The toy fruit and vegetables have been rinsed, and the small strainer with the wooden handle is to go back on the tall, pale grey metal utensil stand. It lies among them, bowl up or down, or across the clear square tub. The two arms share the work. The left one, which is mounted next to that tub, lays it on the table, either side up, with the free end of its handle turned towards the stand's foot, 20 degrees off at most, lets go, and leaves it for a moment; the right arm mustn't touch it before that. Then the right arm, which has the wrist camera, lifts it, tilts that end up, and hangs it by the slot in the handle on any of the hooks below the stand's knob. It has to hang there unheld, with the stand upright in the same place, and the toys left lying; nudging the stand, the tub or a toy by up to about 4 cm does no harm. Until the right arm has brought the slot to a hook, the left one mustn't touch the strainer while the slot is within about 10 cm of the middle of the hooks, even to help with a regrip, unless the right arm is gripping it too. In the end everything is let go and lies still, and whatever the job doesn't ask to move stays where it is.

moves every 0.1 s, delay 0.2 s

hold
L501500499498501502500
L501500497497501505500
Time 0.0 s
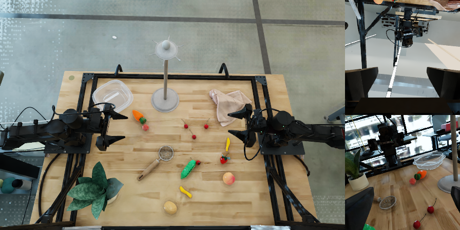C566 R568716336401505513514524596080 L465712329600497496504510599080

L502500497495501508500
L503500496494502510500
L505500496493502512500
L506501493491502514500
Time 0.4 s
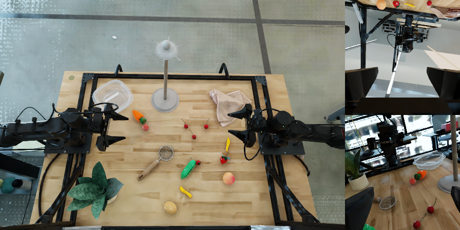C566 R568716336401505513514524596080 L466713328600505495504515599080

L508502492490502516500
L509503491490502518500
L511504491490501520500
L512506490489500521500
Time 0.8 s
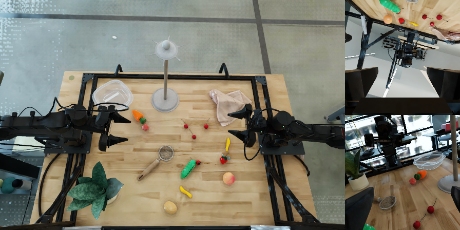C566 R568716336401505513514524596080 L469714325596527490502530595080

L514508490489499522500
L515511489490499524500
L516512487491498525500
L516514486491497525500
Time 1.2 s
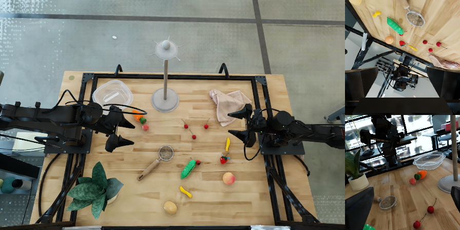C566 R568716336401505513514524596080 L474719321582555484489543590080

L517517485492497525500
L517520486494496525500
L516523485495495525500
L515525484496494525500
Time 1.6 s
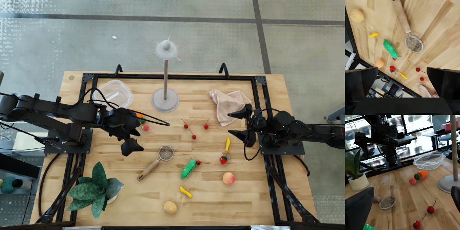C566 R568716336401505513514524596080 L481726315558579480469544584080

L514526484497494524500
L512528485499494524500
L509530486500494523500
L507530486501494521500
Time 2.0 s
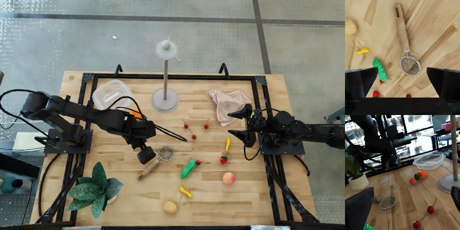C566 R568716336401505513514524596080 L486737309530593480448533579080

L506529487502494519500
L504527487502495518500
L502526489502496516500
L501523491503496513500
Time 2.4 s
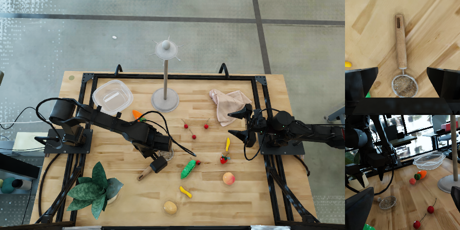C566 R568716336401505513514524596080 L488748304507598484436517575080

L500520493503496511500
L500516494502497509500
L500512495502498507500
L500506497501499504500
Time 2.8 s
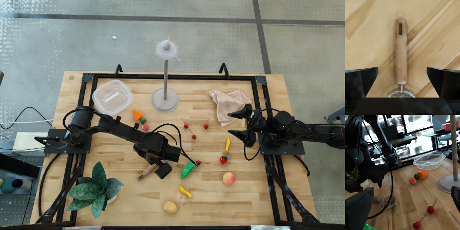C566 R568716336401505513514524596080 L488757301490599487431502572080

hold
hold
hold
hold
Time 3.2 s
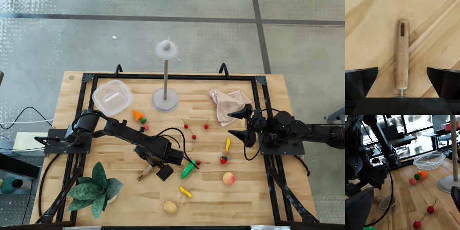C566 R568716336401505513514524596080 L488759300485598489429497571080

hold
L500502500500500500476
L499505500500500500476
L499505500500500500485
L499505500
L499505499
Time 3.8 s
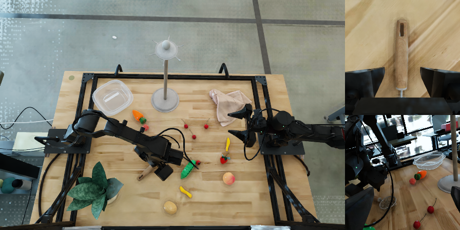C566 R568716336401505513514524596080 L487760300485598489429497571056

L499505499
L499505499
L499505499
L499505499
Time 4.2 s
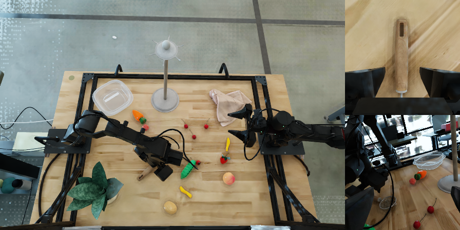C566 R568716336401505513514524596080 L487762300485598489430497571056

L499505499
L499505500
L499505499
L498505499
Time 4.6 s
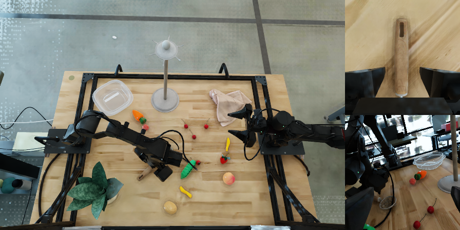C566 R568716336401505513514524596080 L487764299485598489430497571056

L499505500
L499505500
L500500500
L500500500
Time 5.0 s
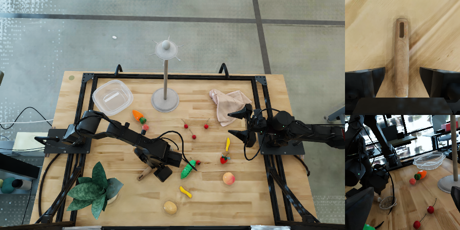C566 R568716336401505513514524596080 L487765299485598488430498571055

hold
hold
L500500500500500500495
L500499500500500500495
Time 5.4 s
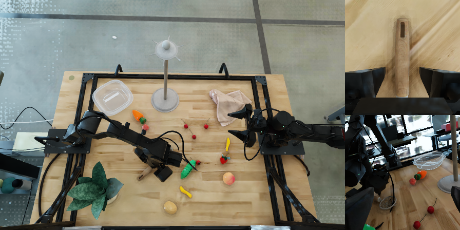C566 R568716336401505513514524596080 L487765299485598488429498571055

L500499500500500500460
L500499500500500500460
L500500500500500500462
L500499500500500499478
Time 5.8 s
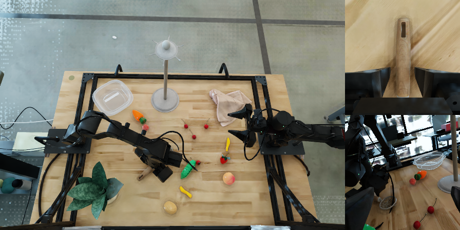C566 R568716336401505513514524596080 L487765299485598488430498571022

L500499500500500499478
L499500500500500500478
hold
hold
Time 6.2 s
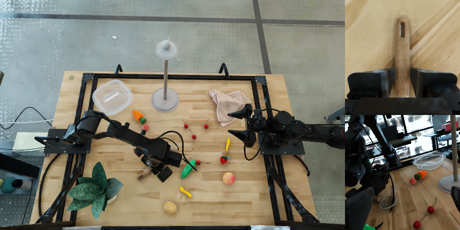C566 R568716336401505513514524596080 L487765299485598488430498571022

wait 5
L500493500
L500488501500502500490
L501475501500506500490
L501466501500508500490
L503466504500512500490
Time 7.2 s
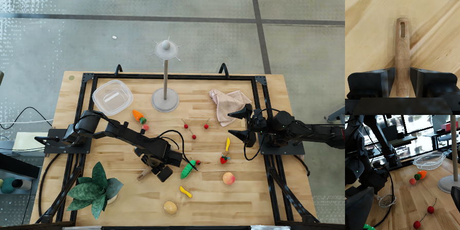C566 R568716336401505513514524596080 L487761299485598488432498573022

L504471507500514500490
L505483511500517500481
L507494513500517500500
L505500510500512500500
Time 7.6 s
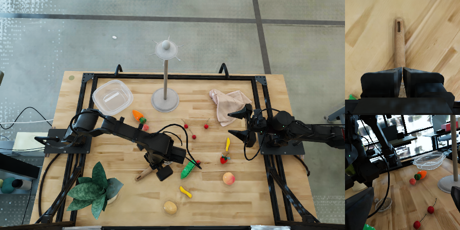C566 R568716336401505513514524596080 L489749301483598490444499583000

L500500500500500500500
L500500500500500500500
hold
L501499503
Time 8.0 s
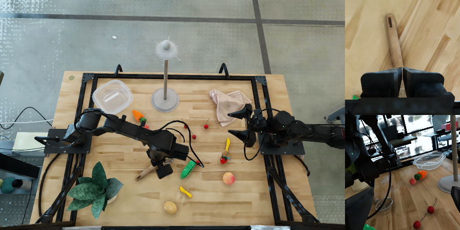C566 R568716336401505513514524596080 L490749303482598492454499589000

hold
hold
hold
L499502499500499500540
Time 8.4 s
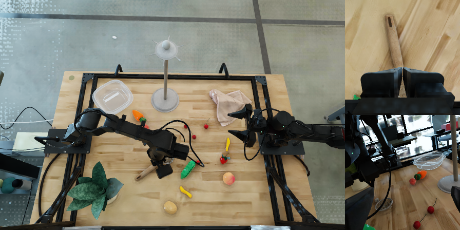C566 R568716336401505513514524596080 L490749304482598492456499590000

L498504498500498500540
L499505497500498500540
L499504497500498500526
L499503498500497500513
L498504498500497500505
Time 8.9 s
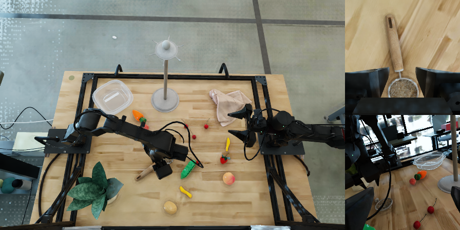C566 R568716336401505513514524596080 L490750303482598492454499589047

L499503498
L500503498500498500500
L499504498
L499504497500498500500
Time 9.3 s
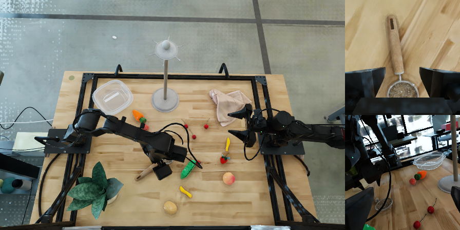C566 R568716336401505513514524596080 L489751302482598492451499587055

L498505497500497500500
L499504497
L499504498500498500500
L499503499500498500500
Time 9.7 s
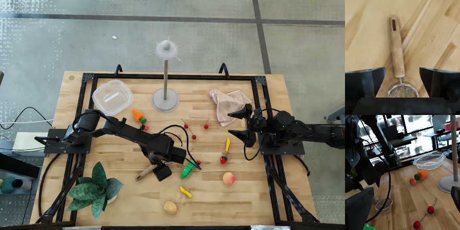C566 R568716336401505513514524596080 L488753301482598492448498585055

L499503498500498500500
L499504498500497500500
L499504497
L499504497500498500500
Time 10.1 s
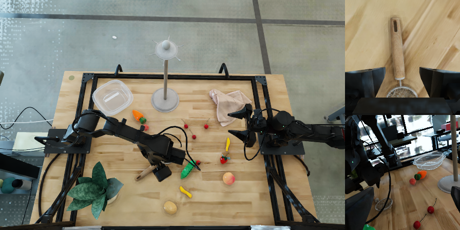C566 R568716336401505513514524596080 L488755301482598491446498584055

L499503498500497500500
L498504498500497500500
L499503498
L499504498500498500500
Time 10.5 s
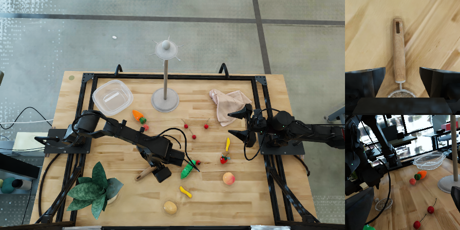C566 R568716336401505513514524596080 L487756300482598491442497581055

L499504498
L499504497500498500500
L498504497500498500500
L498505498
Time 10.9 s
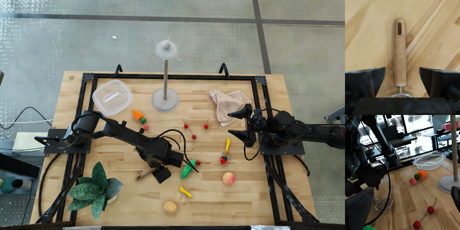C566 R568716336401505513514524596080 L487758299483598491440497580055

L499504498500498500500
L499504499
L500505500
L500505499
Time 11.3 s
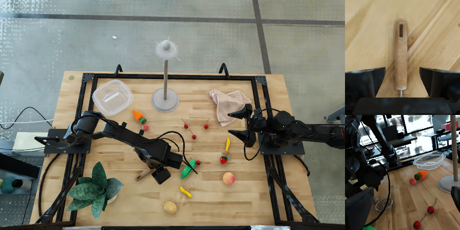C566 R568716336401505513514524596080 L486759298483598490439497579055

L499505499
L499505500
L500505500
L500505500
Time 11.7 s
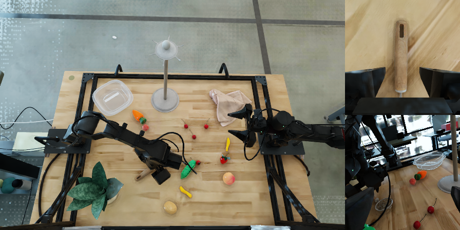C566 R568716336401505513514524596080 L486761298483598490438497579055

L500505499
L499505499
L499505500
L499505500
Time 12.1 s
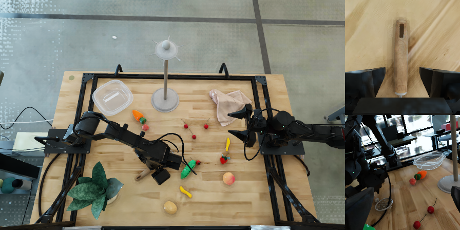C566 R568716336401505513514524596080 L485763298483598490438497579055

L500505499
L500505499
L499505499
L499505500
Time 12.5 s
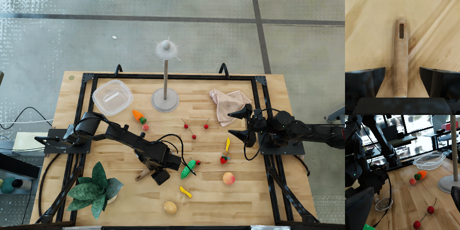C566 R568716336401505513514524596080 L485765297483598490438497579055

L500500500
L500500500
hold
hold
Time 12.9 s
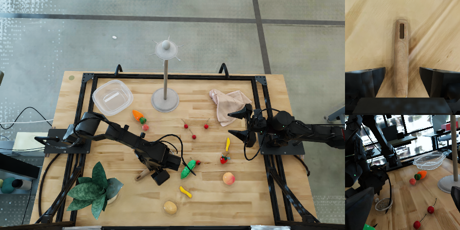C566 R568716336401505513514524596080 L485765297483598490438497578055

L501500500500500499494
L500500500500500500494
L500499500500500500460
L500500501500500500460
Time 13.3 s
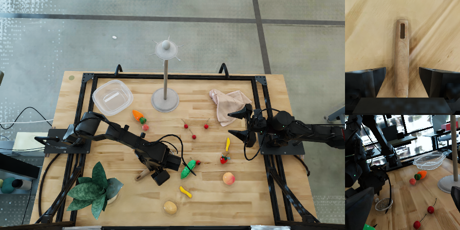C566 R568716336401505513514524596080 L485765297484598490438498579050

L500500500500500500462
L500500500500500500478
L500500500500500500478
L500500500500500500478
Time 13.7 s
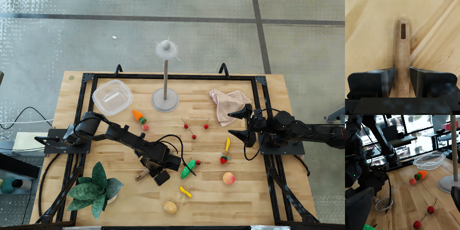C566 R568716336401505513514524596080 L485765297484598490438498579022

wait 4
L500494500500501500490
L500488500500502500490
L501474500500505500490
L502465501500508500490
L504465505500512499490
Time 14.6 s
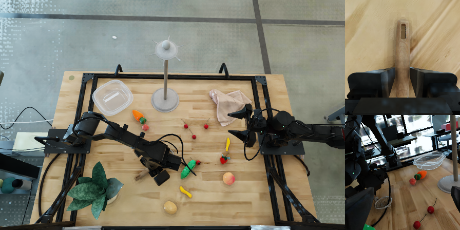C566 R568716336401505513514524596080 L485761297483598490440498580022

L505472509500515499490
L507484512500516500490
L508493512500516500490
L507499511500513500490
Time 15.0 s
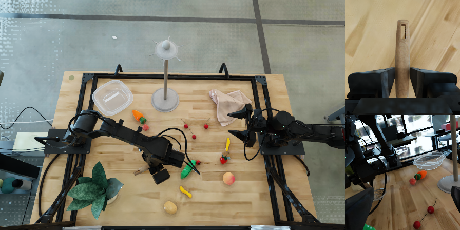C566 R568716336401505513514524596080 L487750299482598493454498589022

L507499511500513500490
L507500512500514500490
L507500511500514500490
L507500511500514500490
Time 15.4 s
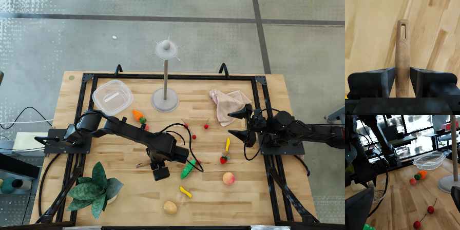C566 R568716336401505513514524596080 L490749304480598496475499597022

L507500513500514500490
L507500512500513500490
L508499511500513500490
L508499512500514500490
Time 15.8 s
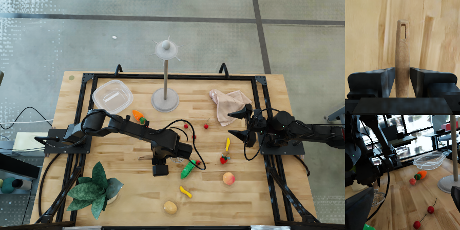C566 R568716336401505513514524596080 L493749308480598499492499600022

L507499511500514499490
L507500512500514500490
L508500512500514500490
L507500511500513500490
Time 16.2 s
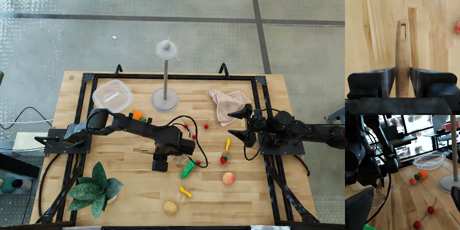C566 R568716336401505513514524596080 L496749313480598503513500599022

L506500511500513500490
L507501512500514500490
L508500511500514500490
L507500512500514500490
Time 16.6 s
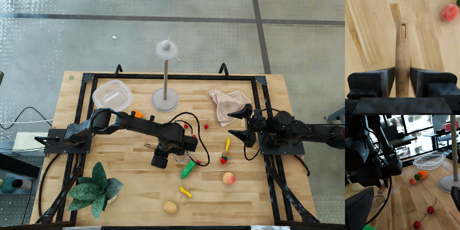C566 R568716336401505513514524596080 L498749317481598505529500596022

L507500512500514500490
L507500510500513500490
L508500512500513500490
L508500512500514500490
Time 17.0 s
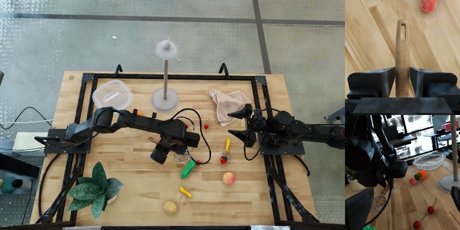C566 R568716336401505513514524596080 L501750322482598509547501588022

L507500511500514500490
L507500511500514500490
L508500512500514500490
L507499511500513500490
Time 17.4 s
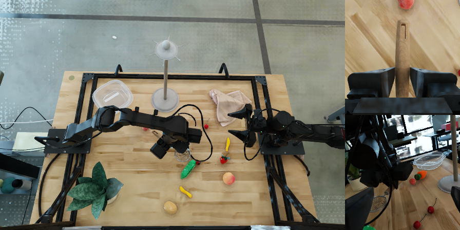C566 R568716336401505513514524596080 L504750327483598512564502577022

L508500511500514499490
L508500512500515499490
L508500511500514500490
L507500512500513500490
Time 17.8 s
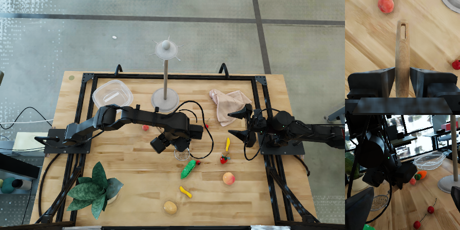C566 R568716336401505513514524596080 L507750332486598514579502562022

L508501512500514500490
L507501510500513500490
L506505508500512500490
L504508505500510500490
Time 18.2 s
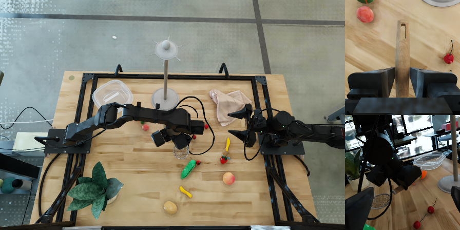C566 R568716336401505513514524596080 L509750337488598516589503546022

L503510505499510500490
L503509504500509500490
L502506503500506500490
L501505501500504500490
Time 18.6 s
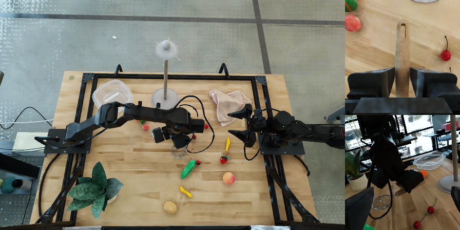C566 R568716336401505513514524596080 L510753338490598516593504535022

L500506500500504500490
L500507500500504500490
L501505500500503499490
L500505501500503499490
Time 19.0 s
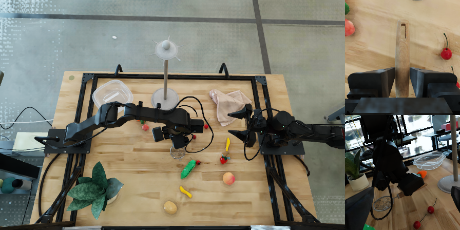C566 R568716336401505513514524596080 L511756339491598517596504529022

L500505500500503500490
L501505500500503500490
L501504500500503500490
L500505501
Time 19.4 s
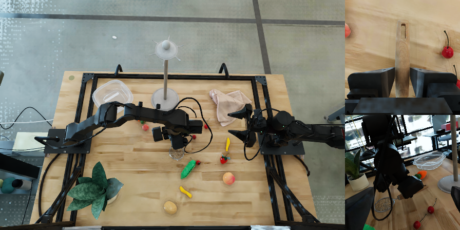C566 R568716336401505513514524596080 L511758339492598517597503525022

L500504501500502500490
L500505500500503500490
L501505500500503500490
L501505501500503500490
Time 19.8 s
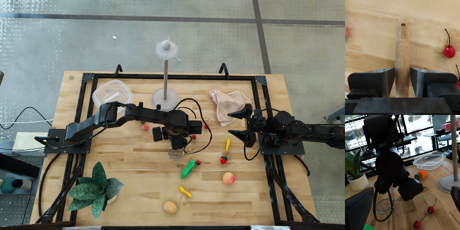C566 R568716336401505513514524596080 L510759339493598517598504522022

L500505500
L500504500
hold
hold
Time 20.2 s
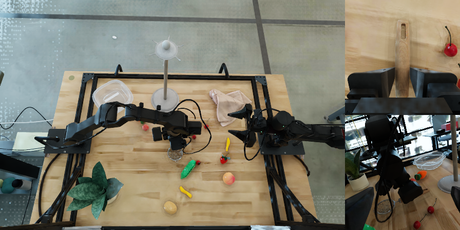C566 R568716336401505513514524596080 L511761339493598517598504518022

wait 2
L500501500
L501503500
L500505500
L499506501
L500504500
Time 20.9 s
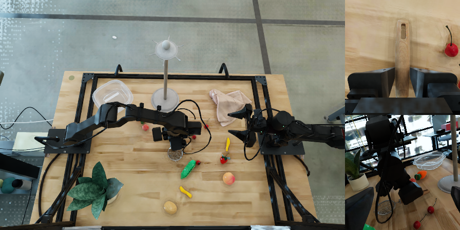C566 R568716336401505513514524596080 L511763339493598517598503518022

L500503500
L500504500
L499505500
L499505500
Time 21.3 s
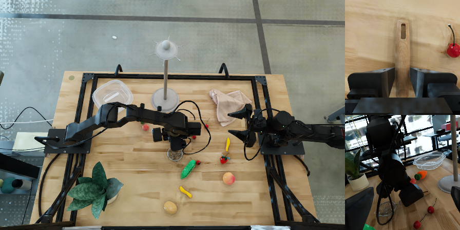C566 R568716336401505513514524596080 L511764339494598517598503518022

L499504501
L500503500
L499505500
L500500500
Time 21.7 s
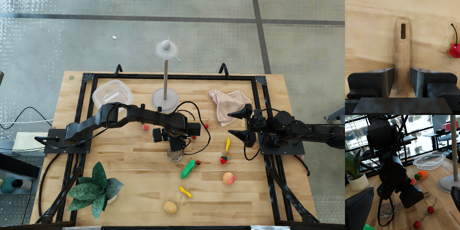C566 R568716336401505513514524596080 L510765339493598517598503518022

L500500500
hold
hold
L500501500500500500520
